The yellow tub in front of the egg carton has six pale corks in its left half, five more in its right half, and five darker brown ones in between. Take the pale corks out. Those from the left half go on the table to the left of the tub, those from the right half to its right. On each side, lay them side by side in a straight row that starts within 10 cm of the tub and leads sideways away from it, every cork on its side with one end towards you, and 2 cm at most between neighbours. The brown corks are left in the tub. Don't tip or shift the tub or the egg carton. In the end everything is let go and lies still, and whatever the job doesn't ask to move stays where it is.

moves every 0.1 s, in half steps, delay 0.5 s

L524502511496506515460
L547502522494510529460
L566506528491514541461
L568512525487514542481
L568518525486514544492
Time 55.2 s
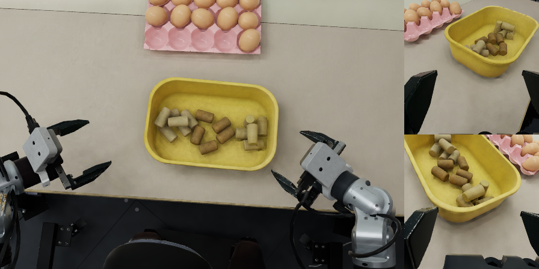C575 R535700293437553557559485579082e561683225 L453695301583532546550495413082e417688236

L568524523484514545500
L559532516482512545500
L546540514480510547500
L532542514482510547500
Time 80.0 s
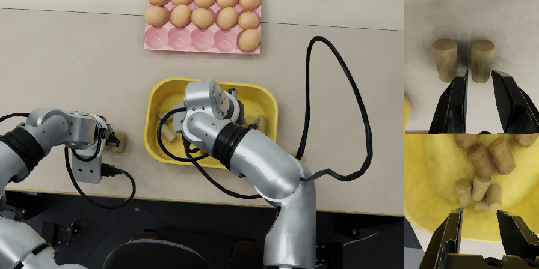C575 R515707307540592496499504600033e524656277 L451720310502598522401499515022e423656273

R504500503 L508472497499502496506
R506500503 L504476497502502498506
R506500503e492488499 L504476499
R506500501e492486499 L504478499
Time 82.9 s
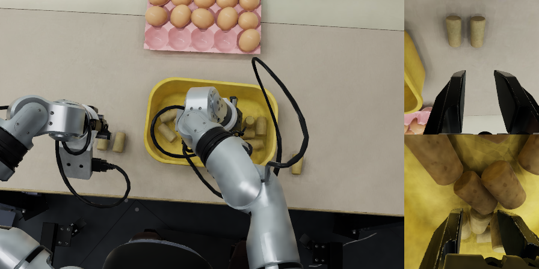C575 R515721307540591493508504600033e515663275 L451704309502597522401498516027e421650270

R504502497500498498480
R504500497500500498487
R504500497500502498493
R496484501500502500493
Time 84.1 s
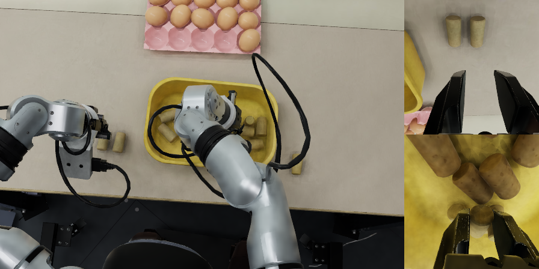C575 R514715308542590495507502600021e516659276 L451704309502597522401498516027e421650270

R484486498498482502490e498474498
R493500495
R494500497
R494496499
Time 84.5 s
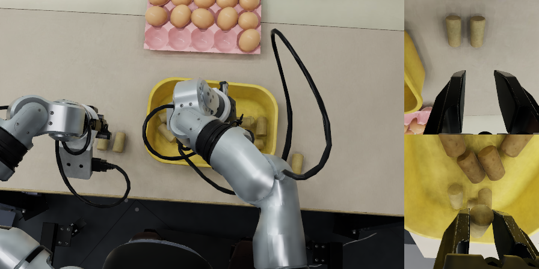C575 R512707309543590502490503599021e518652277 L451704309502597522401498516027e421650270

R494496501
R494496501
R496496501
hold
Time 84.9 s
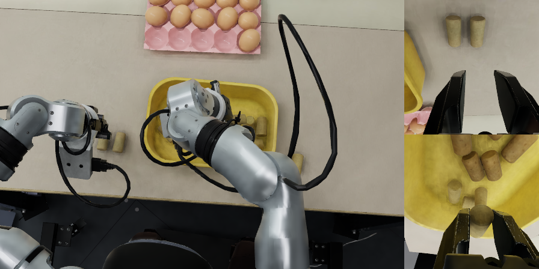C575 R511704308542590505479504598021e518647277 L451704309502597522401498516027e421650270

hold
hold
hold
R523498489500484500490 L508498499498494498500
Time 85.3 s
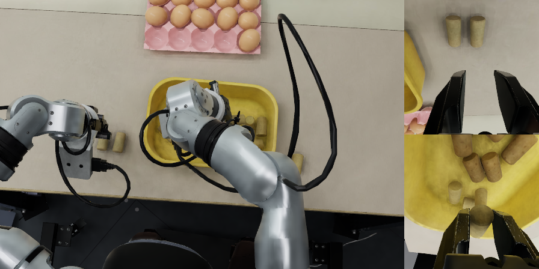C575 R510704308542591505479504598021e518647277 L451704309502597522401498516027e421650270

R546496480502468500490 L516496500496486499500
R559496470502456498490 L524494501496482497500
R552500465499448496490 L526498499494482497500
R552502463499446496490 L526498497494482499500
R552504465500446498490 L526498499494482499500
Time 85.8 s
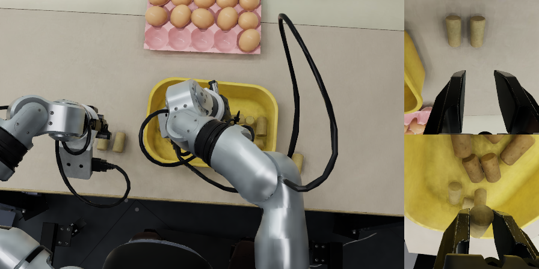C575 R510704308541591506478503598021e520646276 L451704309502597522401498516027e421650270

R552506463500446498490 L526498499494482499500
R552508463498446498490 L526498499494482497500
R554510463497446496490 L526498499494482499500
R552512463497446496490 L526500499494482499500
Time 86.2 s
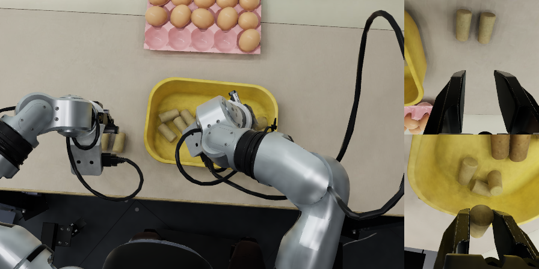C575 R522702304539591516458502591021e534640274 L454702310501598521400500505027e423650272

R554516463497446496490 L526500499494482499500
R554520463496446497490 L524500499496480499500
R553526461496446497490 L524498499496480499500
R551530461496446497490e546518433 L524500499496482499500
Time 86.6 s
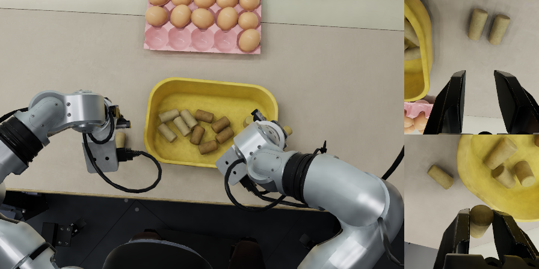C575 R534701299533590527435501576021e547635266 L458702310500598518400501495027e425650274

R550542463495446495490e537526445 L526500499494482497500
R546550470497446494490 L526500499494482499500
R528556482499446494490 L526500501496482499500
R522566483497448496490 L525498503496480499500
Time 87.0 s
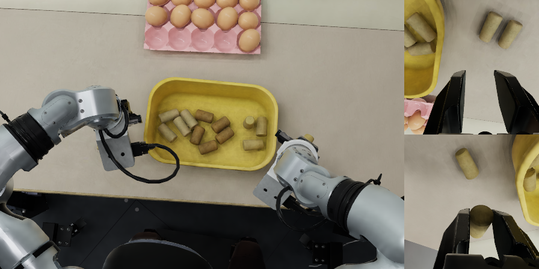C575 R545702295524590537416500555021e558634254 L462701311498599516401501483027e427650276

R510572487496466497490 L523500503496480499500e522484511
R505568491498482498490 L525498503496480499500e524482511
R499552496e502536518 L522504501496480499500
R502536498e503530508 L520510499494480499500
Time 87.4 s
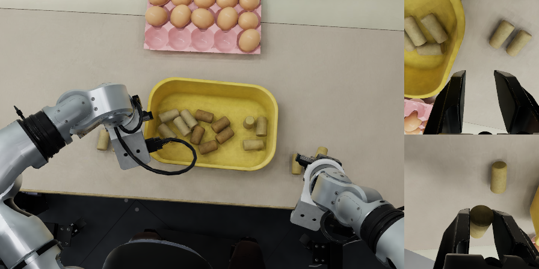C575 R554708290513590543404500528021e564637246 L467702310498599512404501473027e430650278

R494516503 L522506501496480499500
R491504505 L522506501496480499500
R492506497498498500506 L520506501496480499500
R493508491 L521506503496480499500
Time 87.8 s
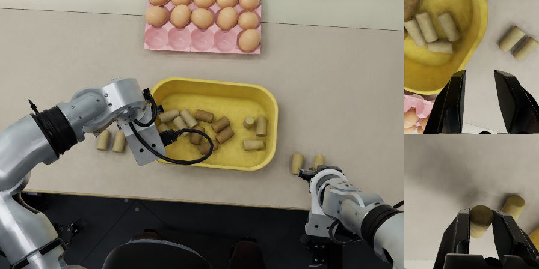C575 R556721289506590543400501510021e564642248 L471701311497599510408501462027e434649280

R495506491496500501514 L520508501496480499500e525492509
R495506491 L520510501494480499500e527492508
R495504491 L514512502494480501500
R495502491496498501492 L512514502496480499500
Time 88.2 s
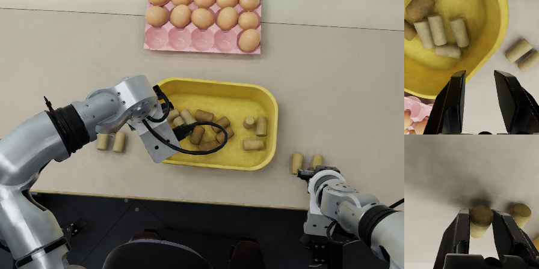C575 R556722290506589545400501510021e564644249 L475702311497600508412501453027e437649282

R496488488496500501491 L510512503498480498500
R498472486498500500494 L508514501496480499500
R497458480 L506514501496486501500
R493456477 L504512501498492500500
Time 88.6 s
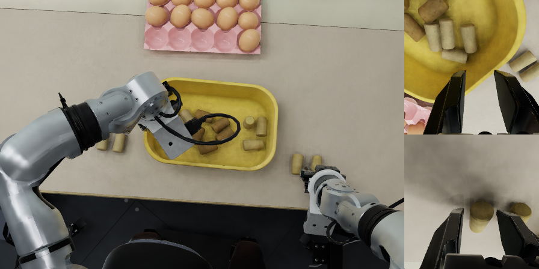C575 R556722290506589545400502510033e564644249 L479703311497600504417500444027e441648283

R491462477 L502508502
R491470479494498501500 L502508500
R494480483494498501500 L502506500
R494484485494500501505 L502506500
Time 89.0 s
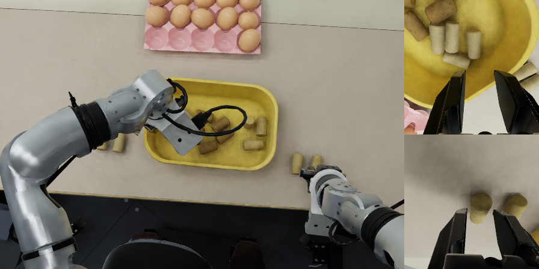C575 R556716289506589546401502510025e565642246 L480706312498600501425499434027e444649284

R494488487496500501505 Le506490499
R494488489 Le506490499
R497488490
R495488491
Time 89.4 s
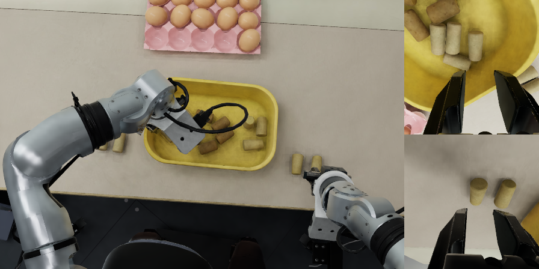C575 R556710288506589545400502510025e566639240 L481706312498600501426499433027e444650284

R495488491
R495492491
R497498492
R497502494
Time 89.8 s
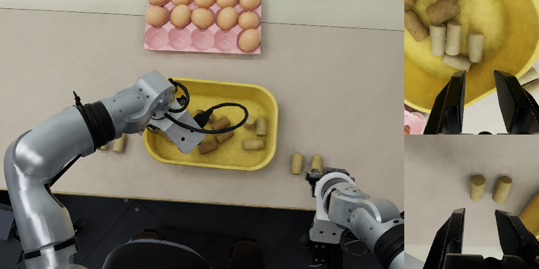C575 R555706286506589545401502510029e566638237 L481707312498600501426499432027e445649284

R497502496
R496502497
R496502497
R497504496
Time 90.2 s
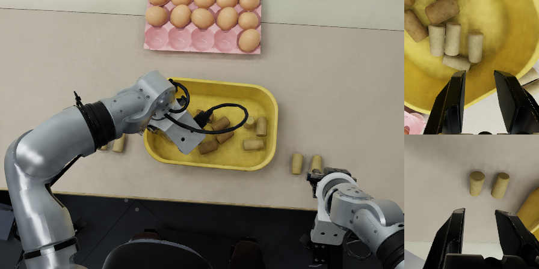C575 R555704286506589545401502510029e566637235 L481707312497600501426499432027e445649284

R499504496
hold
hold
hold
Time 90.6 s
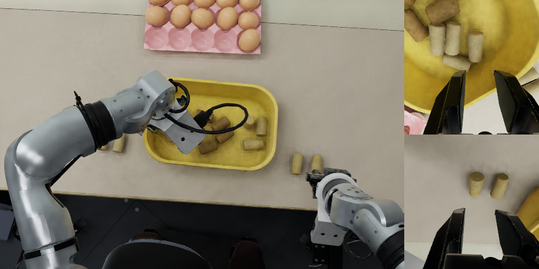C575 R555704286506589544400502510029e566637235 L481707312497600501426499432027e445649284

L502518498
L503538496502502500500
L503554496
L499560496502502500500
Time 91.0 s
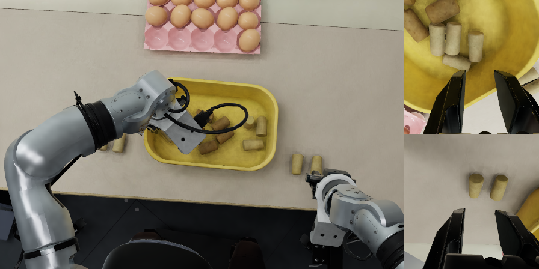C575 R555704285506590544401502510029e566637235 L481707312497600501426499432027e445649284

L498558500
L497558504
L497546504
L497534504
L494518503
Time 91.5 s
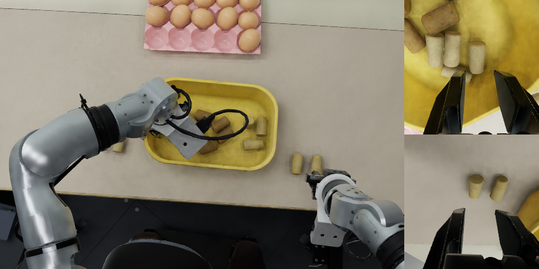C575 R555705285506590544401502510029e566637235 L482713311499600501425500434027e446652285

L496512501
L496506499498500500483
L494504499498500500483
L496502497498502500489
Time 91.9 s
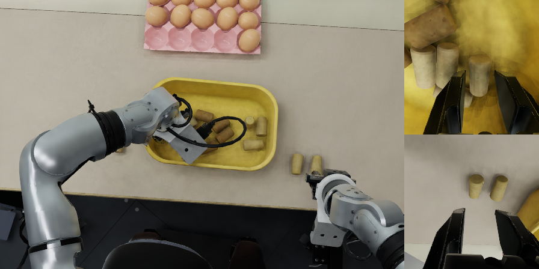C575 R555705285506590544401502510029e566637235 L482722311499600502426501433027e447657286

L496502497500500502492
L496486497500500502493
L496470499500500502493
L498440500500512502490
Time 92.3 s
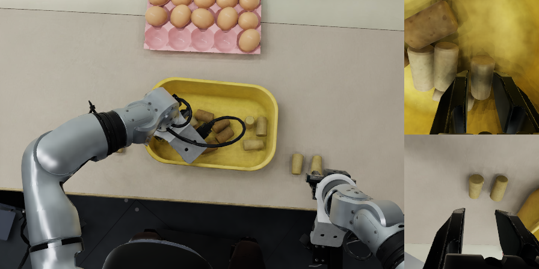C575 R555705285506590544401502510029e566637235 L482723312499600502426501433020e448658286

L500420500501524504490
L502416498501534504490
L501422494501538506490
L501452496501524504490
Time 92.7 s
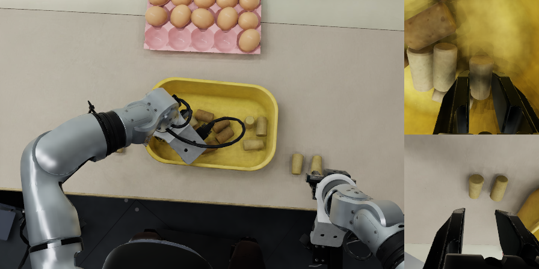C575 R555705285506590544401502510029e566637235 L482721311499600502425501434018e447656285

L502478498500512502490
hold
hold
hold
